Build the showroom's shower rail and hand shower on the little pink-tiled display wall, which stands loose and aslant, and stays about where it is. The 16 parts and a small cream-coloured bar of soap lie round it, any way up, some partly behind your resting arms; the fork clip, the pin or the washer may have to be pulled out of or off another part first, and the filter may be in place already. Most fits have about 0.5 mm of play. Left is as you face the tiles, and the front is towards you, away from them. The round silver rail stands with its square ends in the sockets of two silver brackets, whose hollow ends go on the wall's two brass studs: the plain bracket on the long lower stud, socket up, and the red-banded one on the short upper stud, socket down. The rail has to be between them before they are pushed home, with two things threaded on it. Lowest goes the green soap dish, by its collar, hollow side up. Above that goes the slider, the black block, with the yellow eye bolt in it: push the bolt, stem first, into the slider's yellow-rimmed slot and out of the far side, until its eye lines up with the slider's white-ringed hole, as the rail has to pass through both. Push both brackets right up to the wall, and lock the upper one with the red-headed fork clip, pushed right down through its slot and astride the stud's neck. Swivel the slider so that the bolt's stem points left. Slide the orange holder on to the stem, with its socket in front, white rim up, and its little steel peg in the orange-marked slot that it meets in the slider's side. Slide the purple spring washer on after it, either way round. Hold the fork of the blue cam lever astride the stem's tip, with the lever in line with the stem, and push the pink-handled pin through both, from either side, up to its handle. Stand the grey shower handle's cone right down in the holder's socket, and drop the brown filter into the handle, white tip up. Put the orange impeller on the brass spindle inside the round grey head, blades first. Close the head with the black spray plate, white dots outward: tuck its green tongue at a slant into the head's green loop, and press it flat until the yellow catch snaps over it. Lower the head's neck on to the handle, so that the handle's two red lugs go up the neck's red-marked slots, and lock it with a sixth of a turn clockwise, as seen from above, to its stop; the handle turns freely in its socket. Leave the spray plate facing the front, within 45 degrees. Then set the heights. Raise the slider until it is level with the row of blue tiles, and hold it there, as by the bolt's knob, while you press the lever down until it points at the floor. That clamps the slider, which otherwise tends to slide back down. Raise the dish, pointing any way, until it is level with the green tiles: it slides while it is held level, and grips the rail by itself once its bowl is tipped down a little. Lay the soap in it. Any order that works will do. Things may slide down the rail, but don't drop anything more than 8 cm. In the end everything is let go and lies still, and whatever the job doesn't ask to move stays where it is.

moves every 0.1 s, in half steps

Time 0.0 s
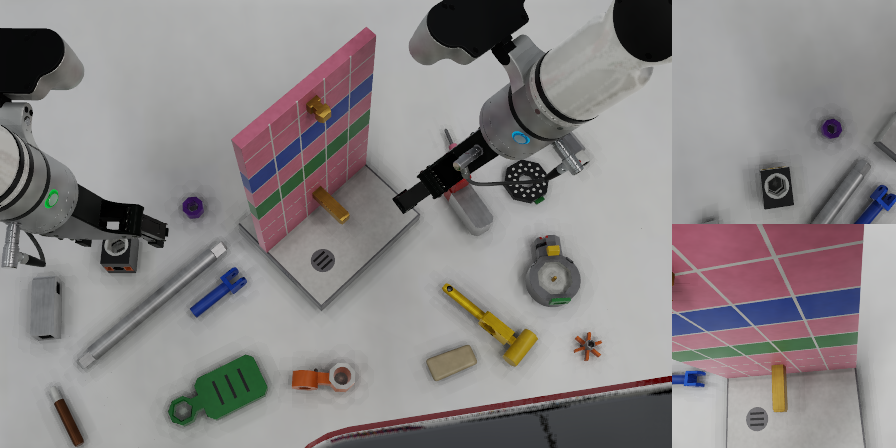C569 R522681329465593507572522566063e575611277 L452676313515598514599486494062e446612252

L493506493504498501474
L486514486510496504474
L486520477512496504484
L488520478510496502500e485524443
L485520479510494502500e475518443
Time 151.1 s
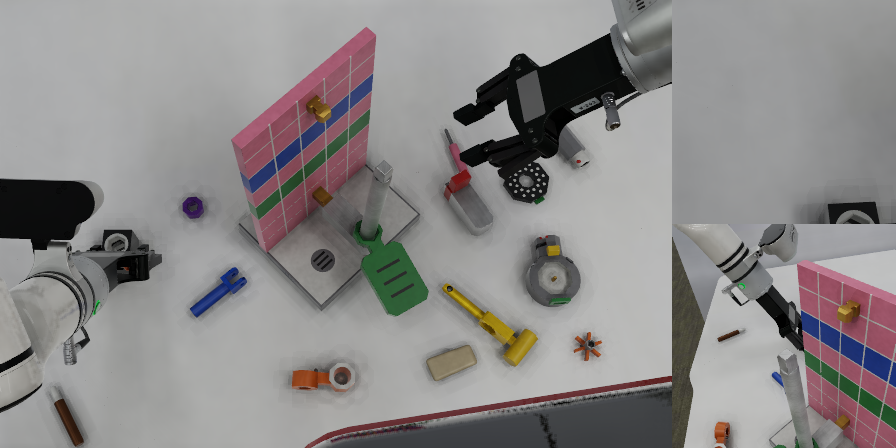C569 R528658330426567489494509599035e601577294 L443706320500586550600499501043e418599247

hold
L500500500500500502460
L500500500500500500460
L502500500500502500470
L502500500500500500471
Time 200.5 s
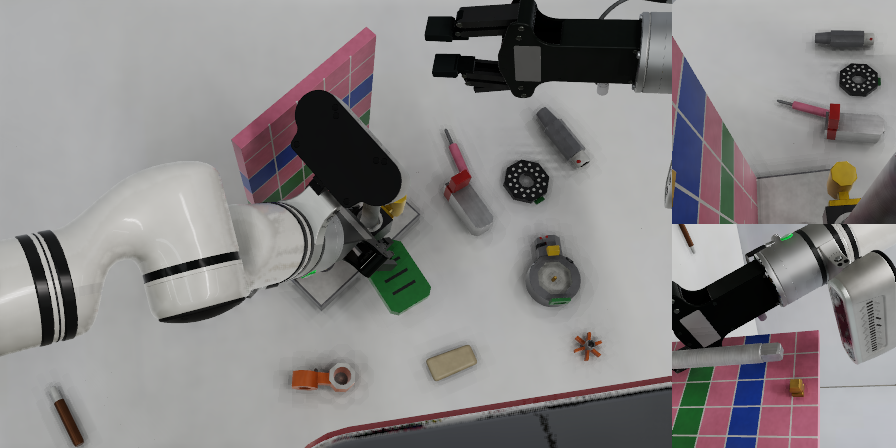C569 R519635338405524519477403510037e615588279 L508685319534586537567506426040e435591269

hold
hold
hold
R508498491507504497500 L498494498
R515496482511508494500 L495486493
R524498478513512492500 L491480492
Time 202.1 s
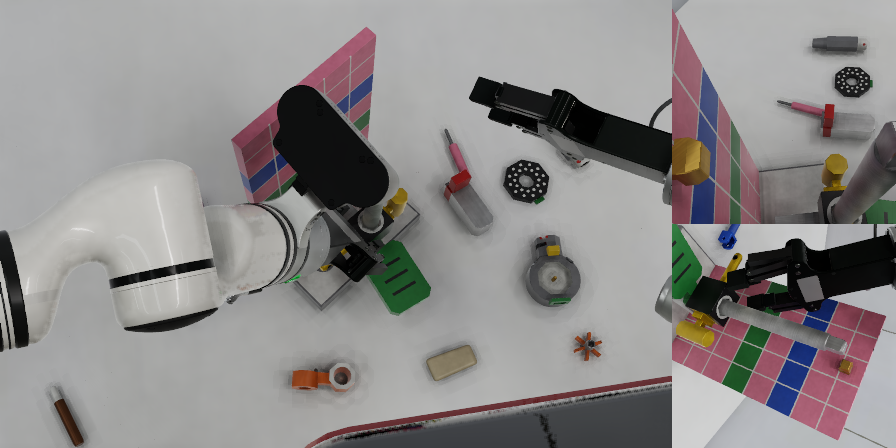C569 R530638327424536554450414487037e631589252 L506678316534586537567506426040e430588268

R515522492515518472500
R513522496515516472500
R511526498513514472500
R504514499507510483500
R502512502505506483500
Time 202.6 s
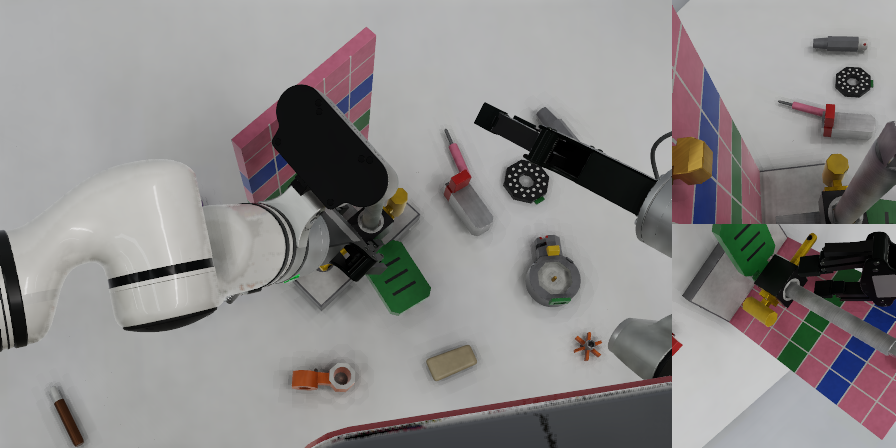C569 R533644327440545567431429486037e630592252 L505678316534586537567506426040e430587268

R505522505506508475500
R502516502505506481500
R500514502503504482500
R503524505502504476500
R499520504499504480500
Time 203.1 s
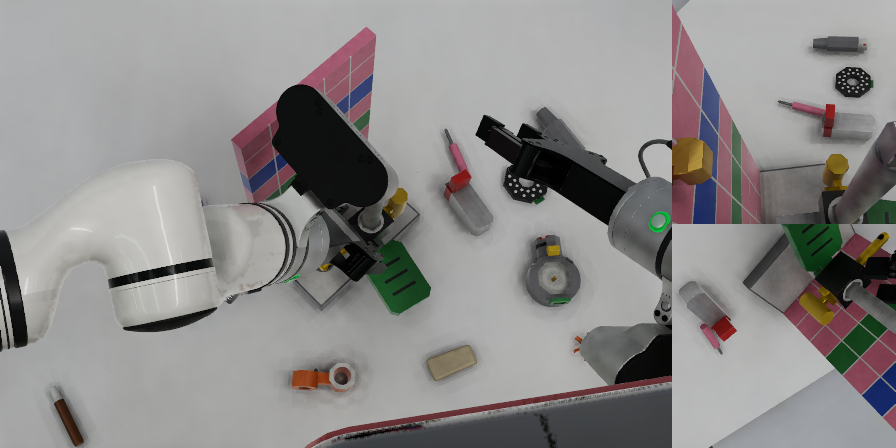C569 R535650328454554571417446487037e624595261 L505678316534586537567506426040e430587268

R497520504499502480500
R499524506498500477500
R499526506498500477500
R499526508498498477500
R497528508495498479500
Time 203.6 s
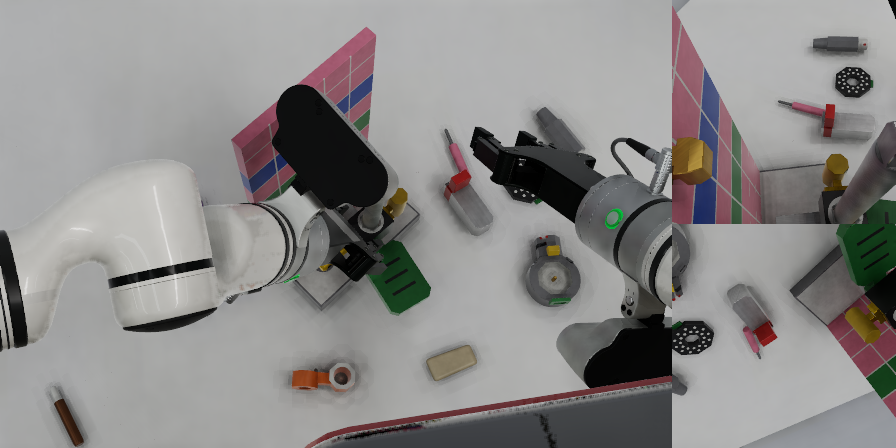C569 R535657329466563570408464488037e616598271 L505678316534586537567506426040e430587268

R498526510495498479500
R499518506496498485500
R499518506494496487500
R501524506493494483500
R500526510493494481500
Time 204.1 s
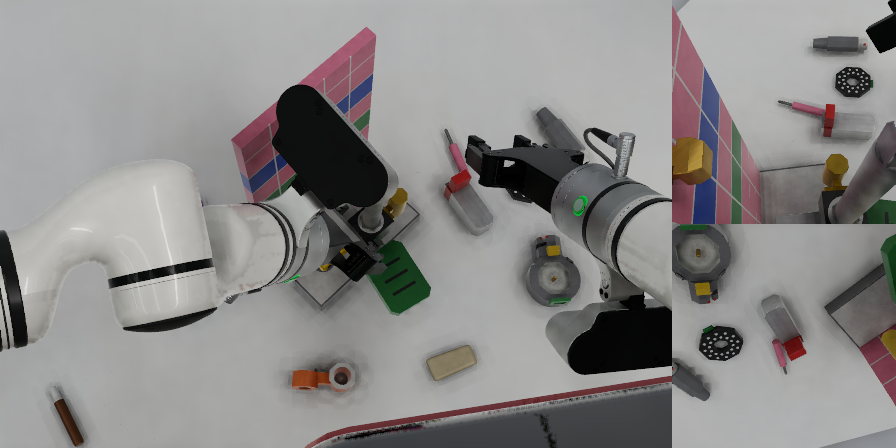C569 R535663331474572565403478486037e609596279 L505678316534586537567506426040e430587268

R497520508494496487500
R496518510494494487500
R498524510492492485500
R498526512490492484500
R497520508492494488500
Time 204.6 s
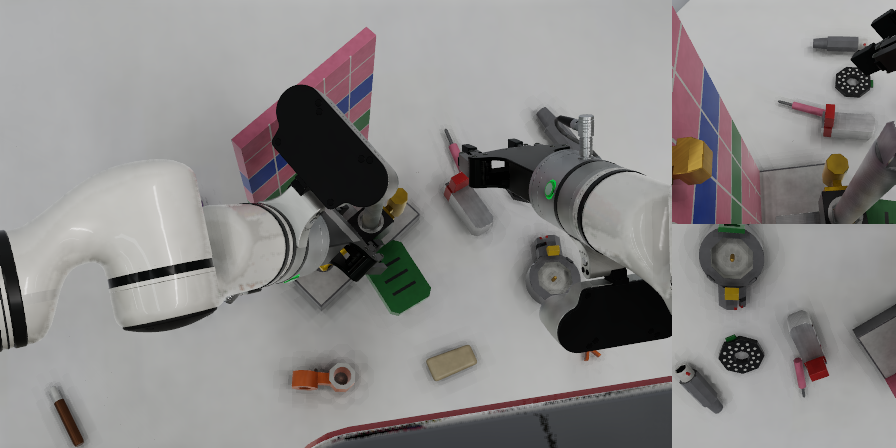C569 R536670333481579558402490481037e603593285 L505678316534586537567506426040e430587268

R496518510491492490500
R496524510490490488500
R500524514490490488500
R498520510491492490500
R498522510491492490500
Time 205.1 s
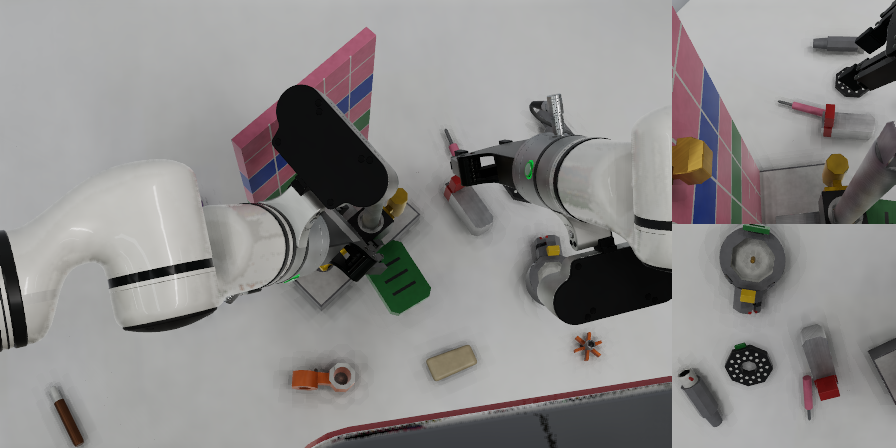C569 R535676335485586549404498474037e598589290 L505678316534586537567506426040e430587268

R498526510489488490500
R496526510487488492500
R498522510489490492500
R498520510491492494500
R495520505490492496500
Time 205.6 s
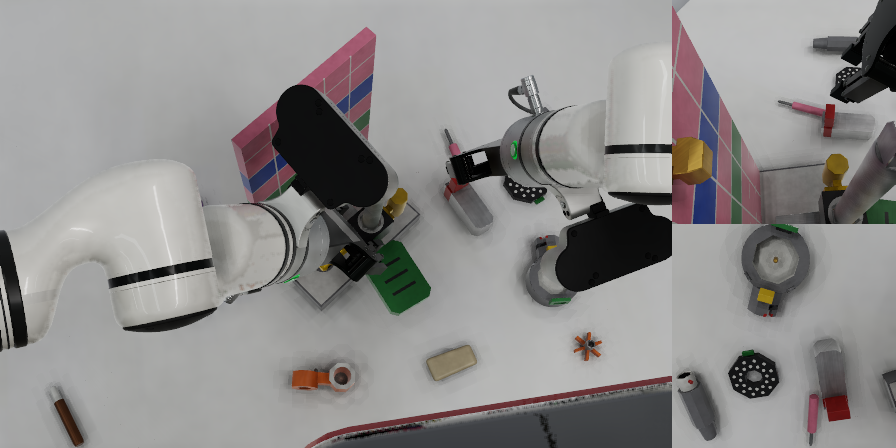C569 R535682337487591539407502464037e594586293 L505678316534586537567506426040e430587268

R497518506490492496500
R497516506492492497500
R497514506494494497500
R497514504494494497500
R495510503494496497500
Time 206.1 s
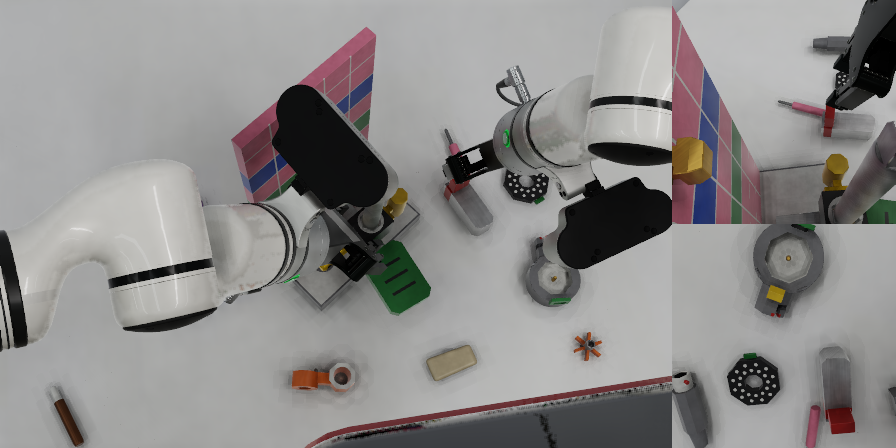C569 R535686338487594533409502458037e590585295 L505678316534586537567506426040e430587268

R497508504496496499500
R495508503496496499500
R500510502496496499500
R498508502496496499500
R498508502496498499500
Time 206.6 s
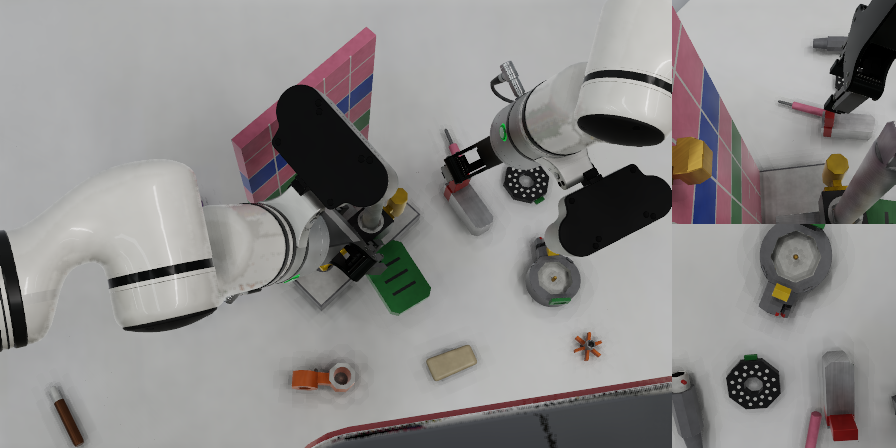C569 R534688338487595529411502454037e588585295 L505678316534586537567506426040e430587268

R497506504496498499500
R496504501
R497504504498498500500
R496504501
R496504501498498500500
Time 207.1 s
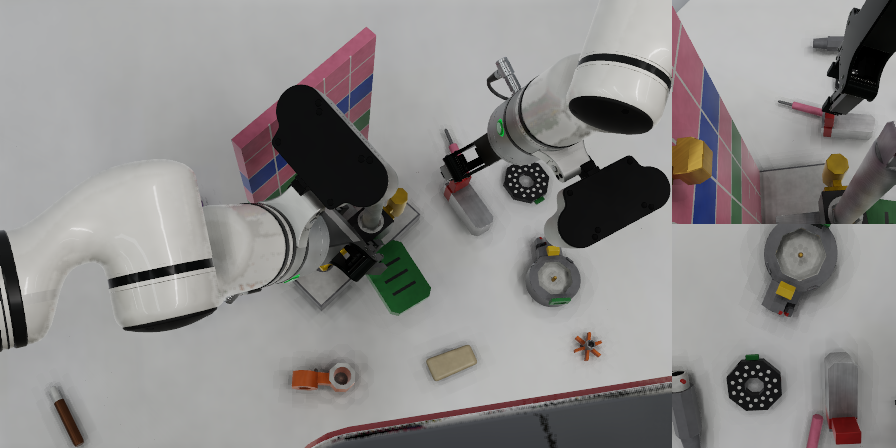C569 R534690339488596526412502452037e586586295 L505678316534586537567506426040e430587268

R496504501
R497504504498498502500
R498504502498496500500
R498504502
R498504500498498500500
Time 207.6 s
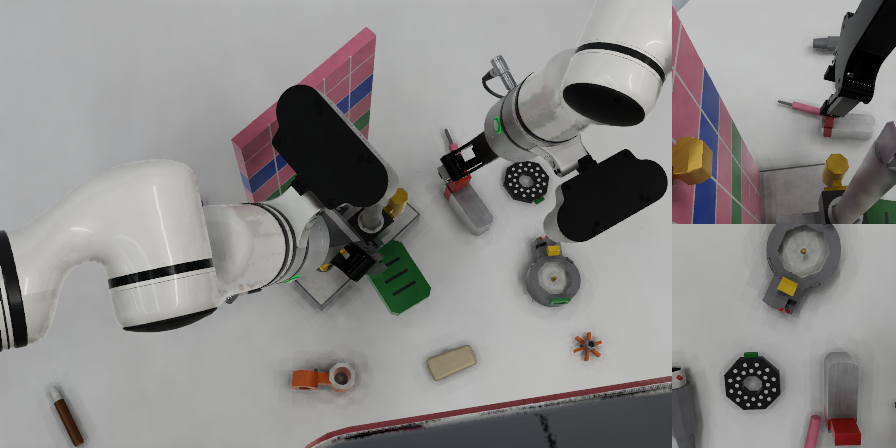C569 R534691339487596525413501450037e585586295 L505678316534586537567506426040e430587268

R500506500496498499500
R498504502
R496504501498498500500
hold
hold
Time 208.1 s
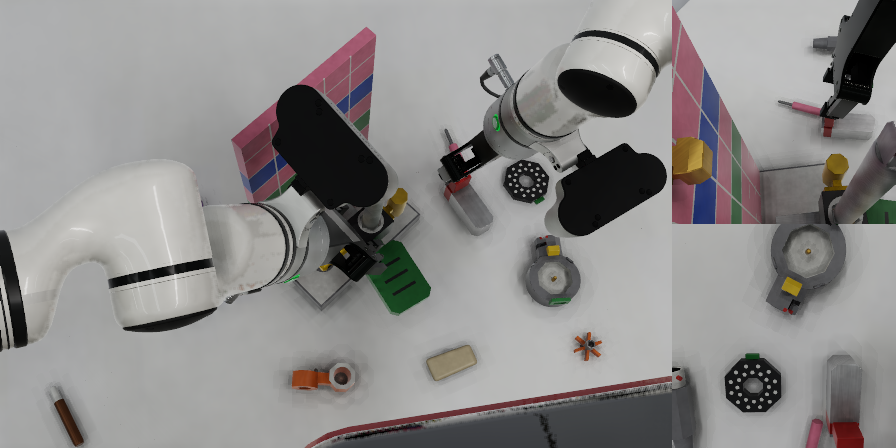C569 R534692340487597523414501449037e584587295 L505678316534586537567506426040e430587268

hold
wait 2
R503508494
R508518487
R511526482
R509526481
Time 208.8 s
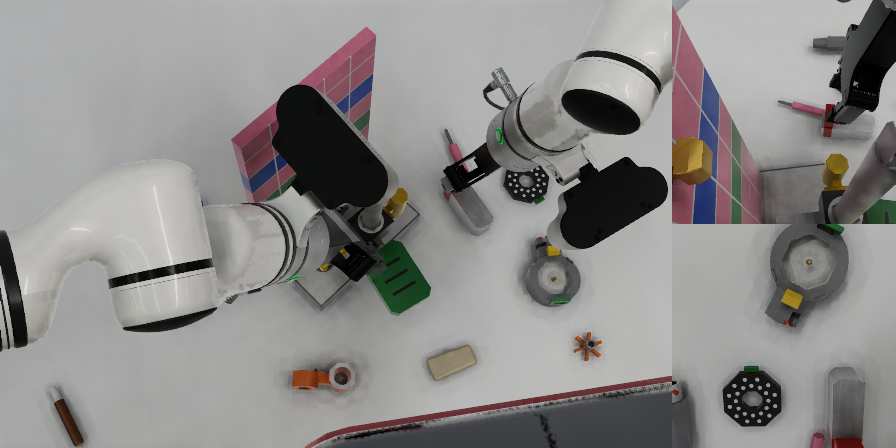C569 R535695338487597523414501449037e585588294 L505678316534586537567506426040e430587268

R507524483
R504516488
R504516490
R503520494
R507522493
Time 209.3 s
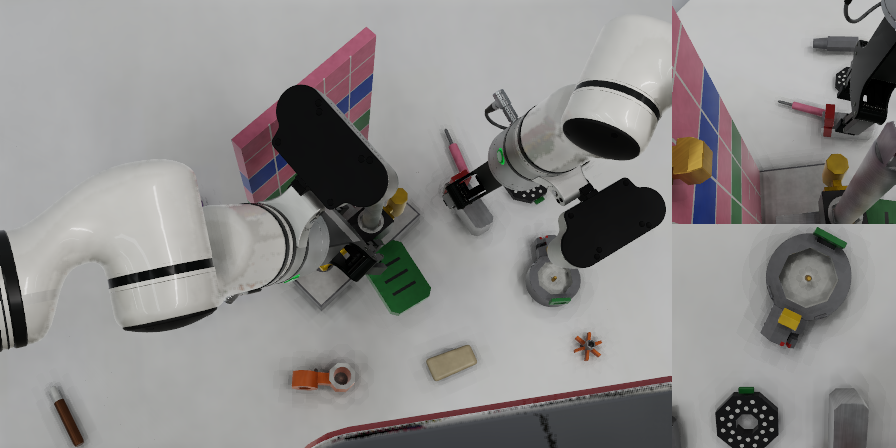C569 R536699335487597523414501449037e585591293 L505678316534586537567506426040e430587268

R505520495
R505518495
R503514494
R502512498
R502514500
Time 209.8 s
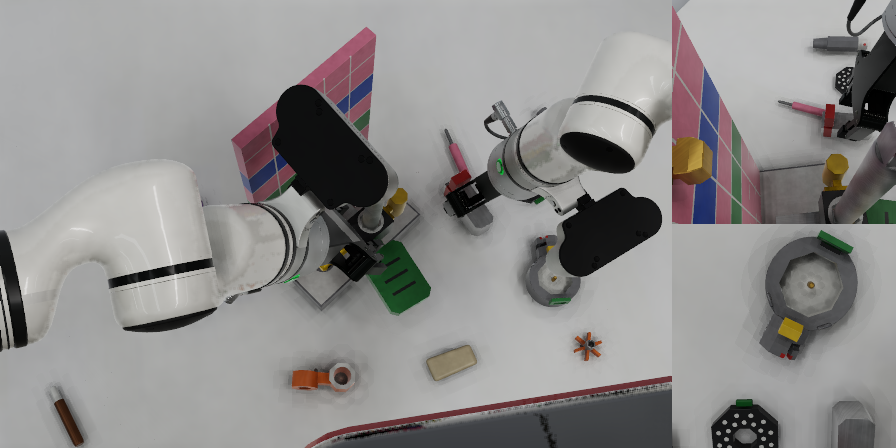C569 R536703335487597523414501449037e584593292 L505678316534586537567506426040e430587268

R500514500
R498512498
R500510500
R500510500
R500510500
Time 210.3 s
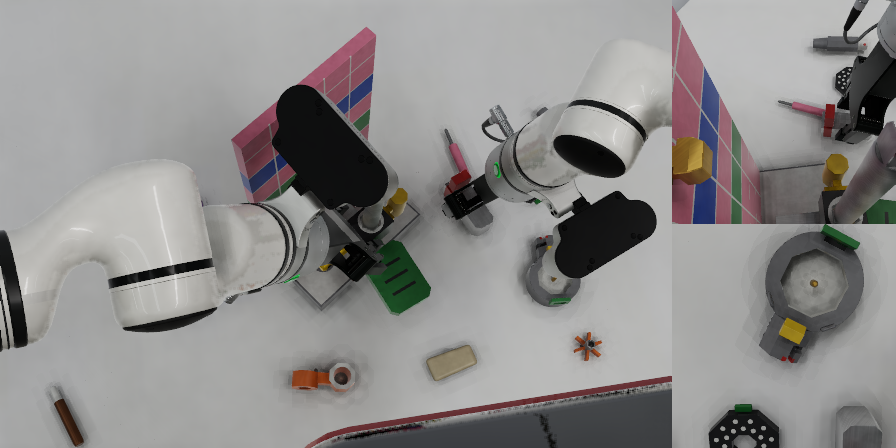C569 R536705335487597523414501449037e582595291 L505678316534586537567506426040e430587268

R500508500
R500508500
R500508500
R498508500
R500506500
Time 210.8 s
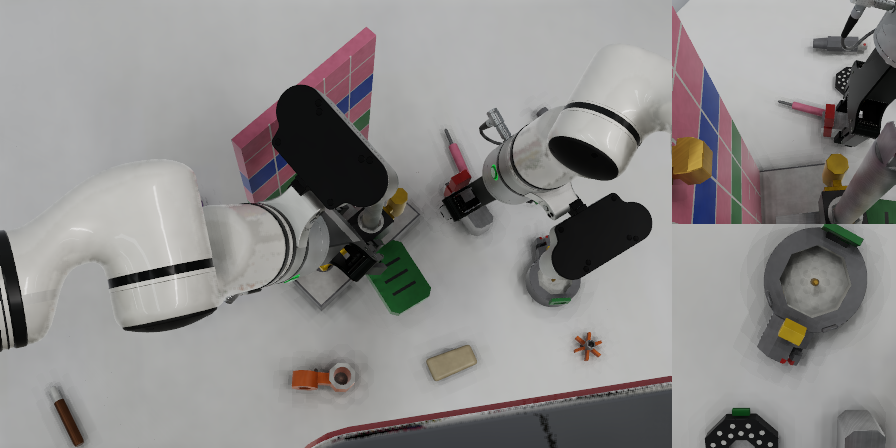C569 R536707335487597523414501449037e581596290 L505678316534586537567506426040e430587268

R500506500
R500506502
R500508500
R498508500
R498508500
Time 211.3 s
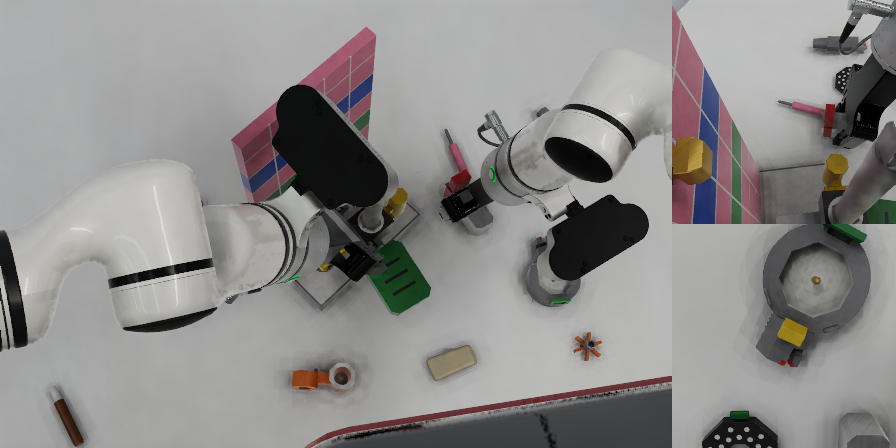C569 R536708336487597523414501449037e580597290 L505678316534586537567506426040e430587268

R500504500
hold
hold
hold
hold
R500500500500500502463
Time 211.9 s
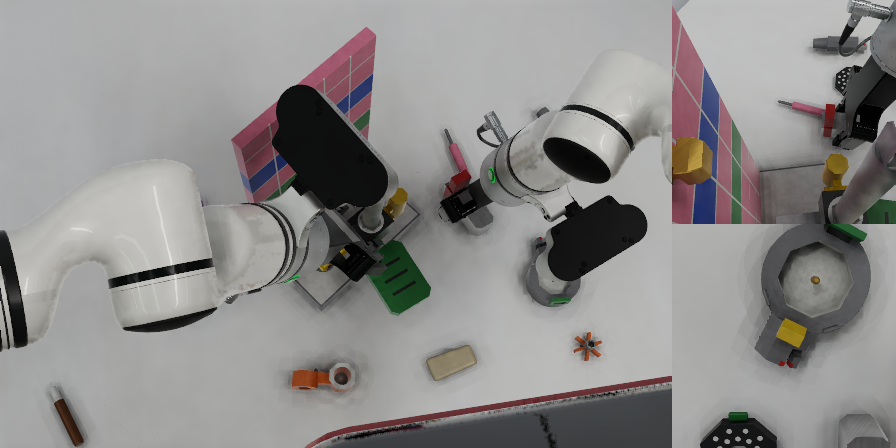C569 R536709336487597523414501449031e580597290 L505678316534586537567506426040e430587268

R500500500500500502463
R502500502500500500476
R502500502500500500477
R502500500500500500477
hold
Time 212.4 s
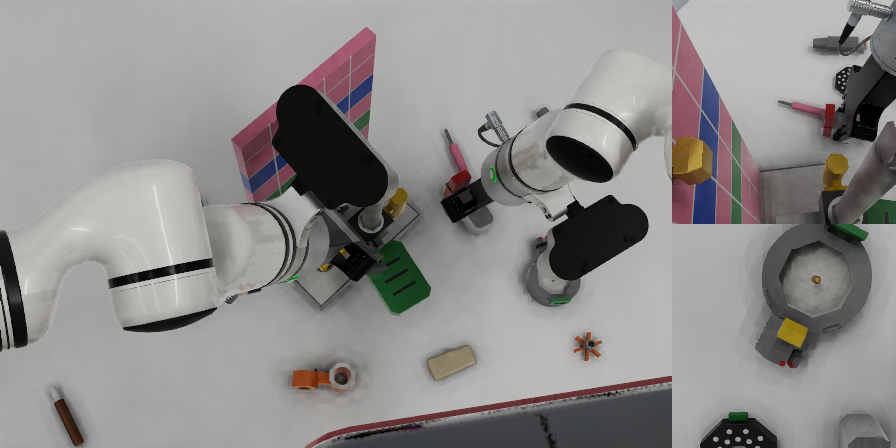C569 R536709336487597522414500449024e580597290 L505678316534586537567506426040e430587268

hold
hold
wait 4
R500486500 L501490494492486497490
R500470500 L500482490485472491490
R501464504 L502476486483470491493
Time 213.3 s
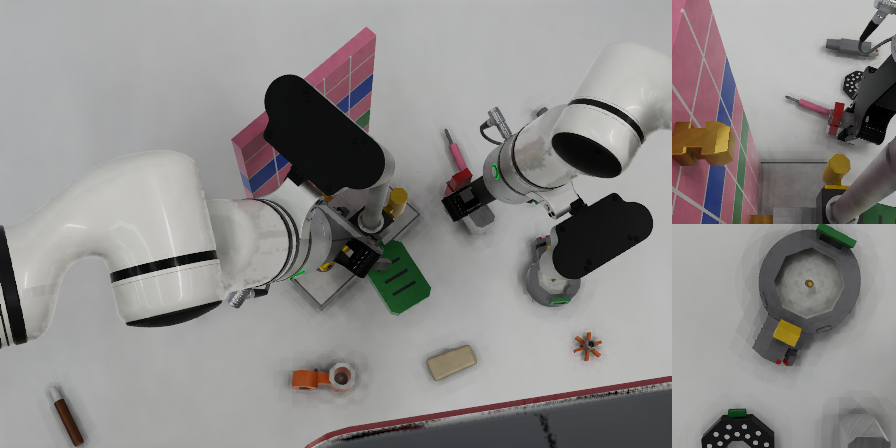C569 R536705335486597522414500449024e583595291 L505675315533587536576498435032e430587268

R501462506 L501478484483468493500
R498464500504496503490 L501478484485468493500
R495466493507494507490 L503478484485470493500
R498472489509492508490 L502482486487478494500
R498474489509492508490 L504486490490484496500
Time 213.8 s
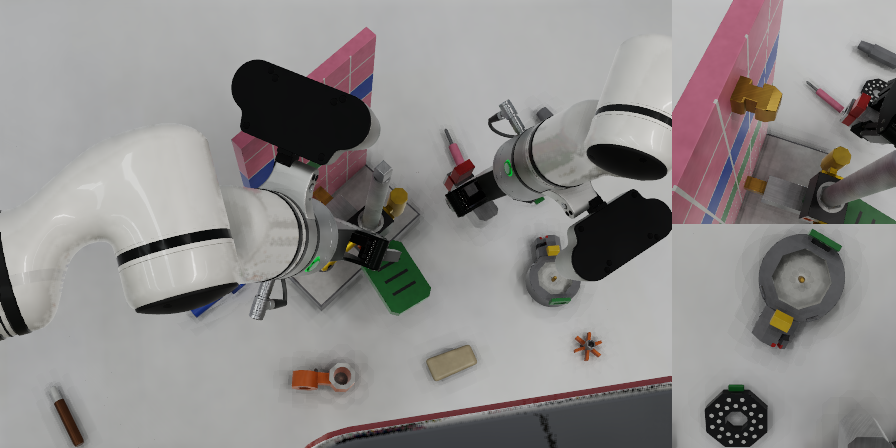C569 R534697334481595526416498445024e591591292 L505670312529590532590486458031e431588268

R496474489509492508490 L502488490492484497500
R496476487509492510490 L504488490492484497500
R499486494505494505490 L503494494494492497500
R497486491505494505490 L503492494494490497500
R492480488507492507490 L501488494492484497500
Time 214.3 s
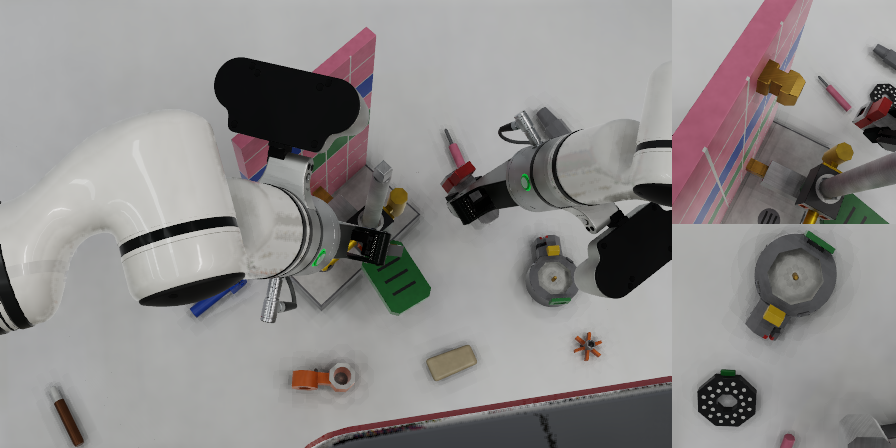C569 R533692331473592530420496440024e598590290 L505668310527591531594482471031e432587269

R490478484509492510490 L504486490492484497500
R492480488509494508490 L506488491494486497500
R490482486509494510490 L504490490492486497500
R487482484511492510490 L504488490492482497500
R489482482511492510490 L502486490492480497500
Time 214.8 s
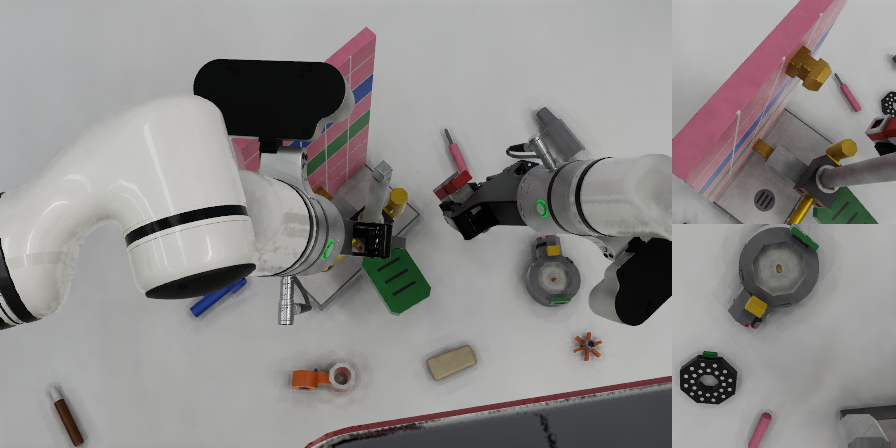C569 R530687327464586535425496434024e606591285 L505665308525592529597478488031e433587270

R489484484507494507490 L503488492494488497500e507490509
R488486486507494507490 L503488492492486499500e507490509
R485484483511492510490 L501486494492482499500
R483484479510492512490 L501486492492482497500
R489490484507496507490 L502492490494488497500
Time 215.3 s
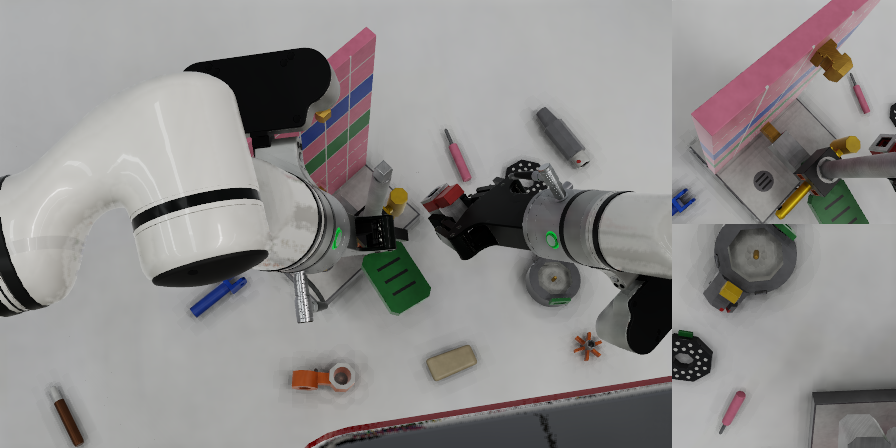C569 R527684323456581539430496429024e611595278 L505662307523594526597475504031e435586271

R486490486509496508490 L504490490494486497500
R481488481511492510490 L504486490492482497500
R478488474510492512490 L504484490492480499500
R485492483509494508490 L503490492494486499500
R481492483509494508490 L506490491494488497500
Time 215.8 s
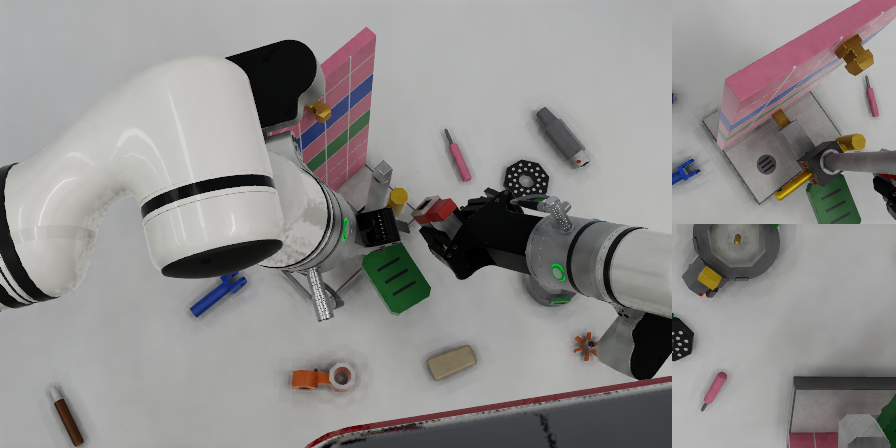C569 R524681319448574544434498425024e615600270 L505659305521595524594474521031e436586272

R477490482511492510490 L502488490492482497500
R474490475510492512490 L504486488492480499500
R483492483507496509490 L503490492494488499500
R483492483509496510490 L504488490494488499500
R477490482512494510490 L499486492492480499500
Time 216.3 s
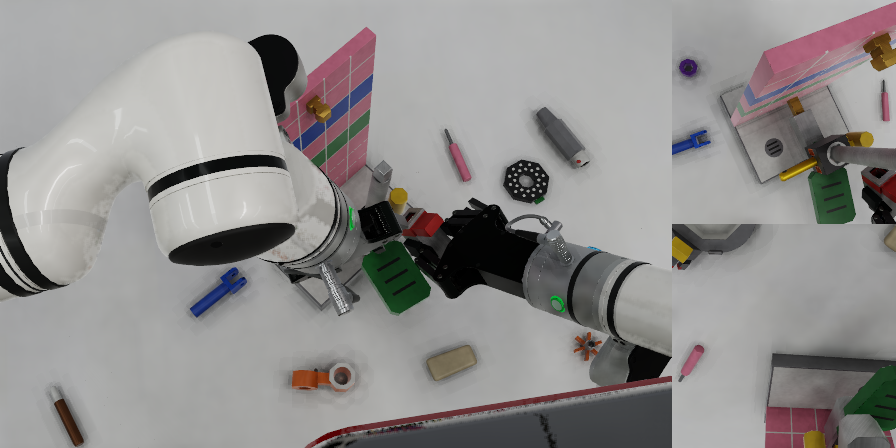C569 R520679315440565547438500421024e616605260 L504656303519596522589474538031e438585273

R476494476512492510490 L504486490492478497500
R482496485507496507490 L503492492496488499500
R484498487507496507490 L502490490496488499500
R478494484512494510490 L504486490492480499500
R477494478512494510490 L504486490492480499500
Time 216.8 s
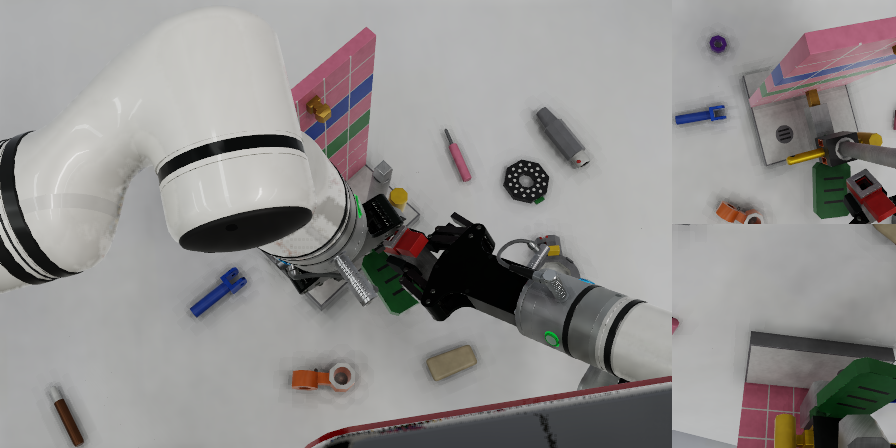C569 R515678310433556549443504418024e615610249 L504653301517597520581475554031e441584274

R482496485507496507490 L503490492496488499500
R484496489507496507490 L501492492496488499500
R482496489511496508490 L504490490494484499500
R480498485509496508490 L504488490494484499500
R480496486509496508490 L501490492496486499500
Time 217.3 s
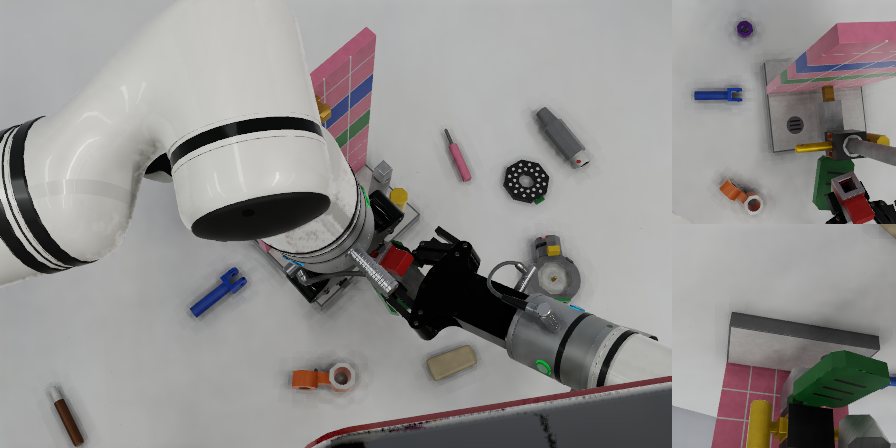C569 R511677307428548551446508416024e612614239 L504650299515597518572477566031e443584275

R487496492507498505490 L501494496498492500500
R488496490505498507490 L503492494496492499500
R485496491505498507490 L503492492496490499500
R485496491507498505490 L501492494496490499500
R485496491507498505490 L501492494496490499500
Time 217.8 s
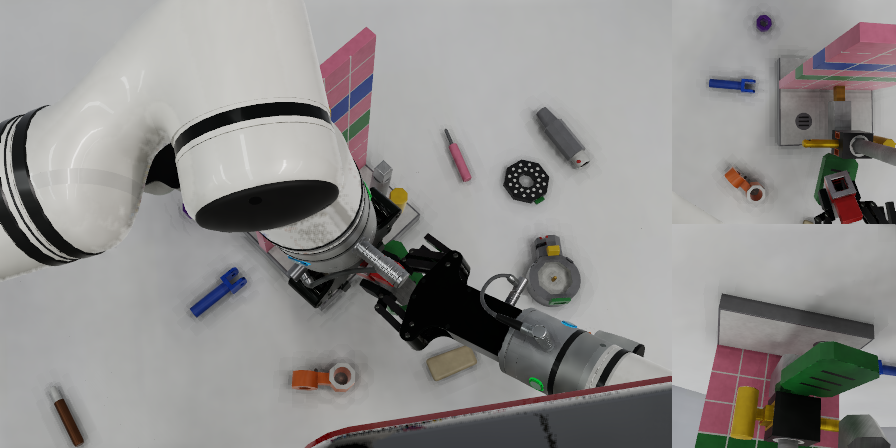C569 R509676305426541552447511416024e607616232 L504648298514598516565479573031e444583276

R487496494505498507490 L503494494498490500500
R489496494503498505490 L503496494498492500500
R489496494503498505490 L503494496498494500500
R492498497 L503496496
R492498497504500503490 L503496496498496500500
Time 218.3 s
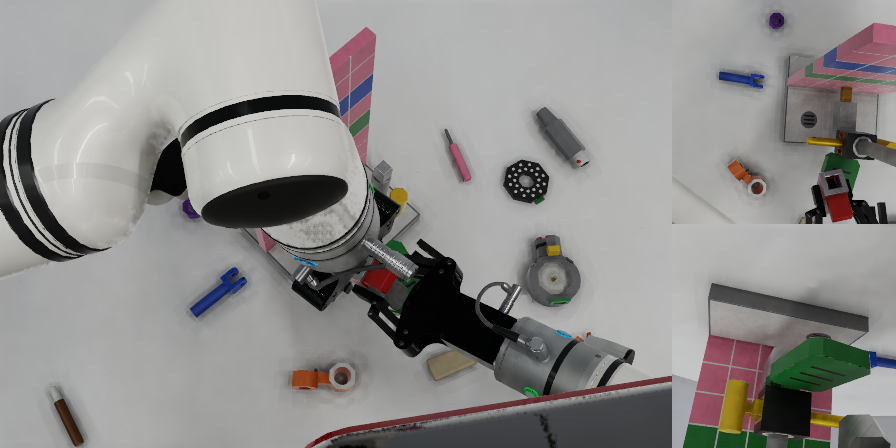C569 R507676304424538553448513416024e604617229 L504647298513598516560480577031e445583276

R492496497506498503490 L501496496498494500500
R491496494 L501496496498494500500
R492496497503500505490 L503496496498496500500
R490496496 L503496496498496500500
R490498496502498502490 L503498496498494500500
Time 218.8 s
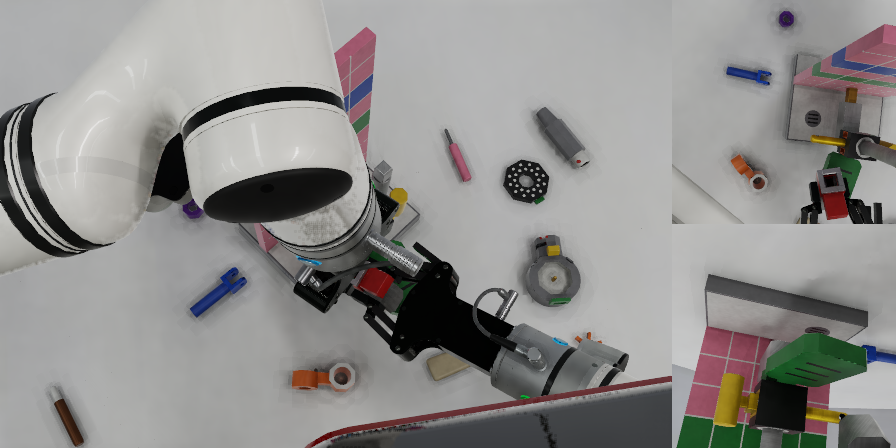C569 R506676303423534553448514416024e602618226 L504646297512598515556481580031e446582277

R490496498504498503490 L503498496
R492496499504498503490 L503496496498496500500
R492496497503498505490 L501496496498494500500
R492496497 L501496496498494500500
R492498497504500503490 L503496496498496500500
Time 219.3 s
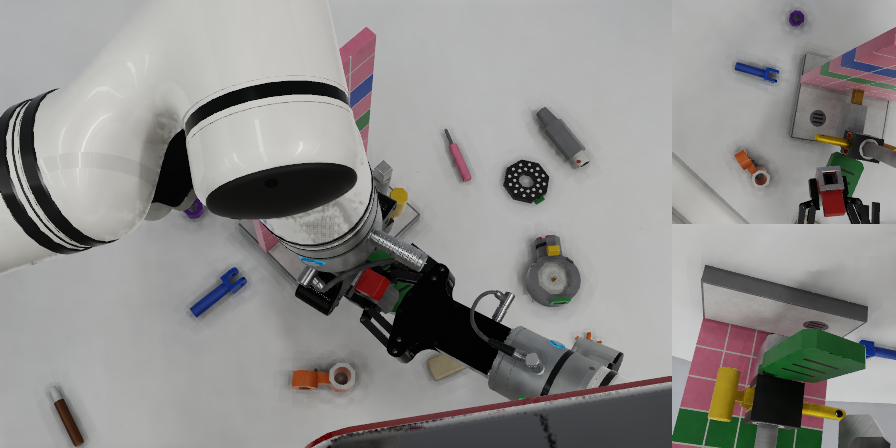C569 R505675303421531553449516415024e600619226 L504645297512598514552482583031e446582277

R490496496 L503496496498496500500
R492498497503500505490 L501498496498496500500
R492496497
R494498497e503500507
R494496499e507500509
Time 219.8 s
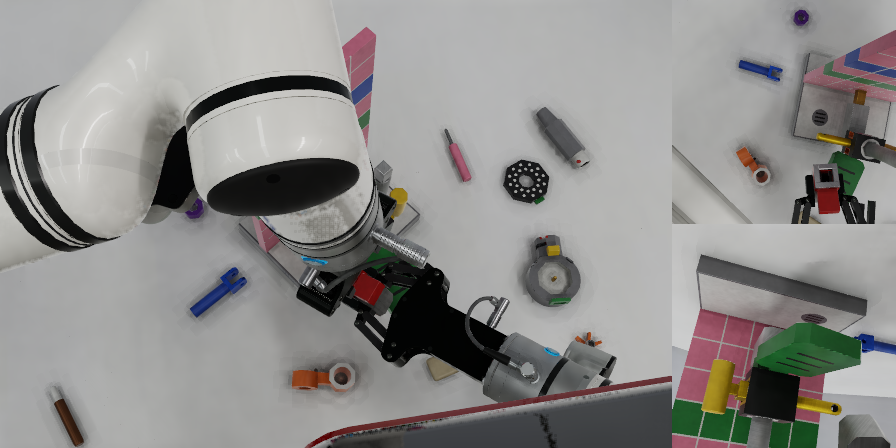C569 R504675302421529554449517416024e598619225 L504645296511598514551482584031e447582277

hold
hold
hold
hold
hold
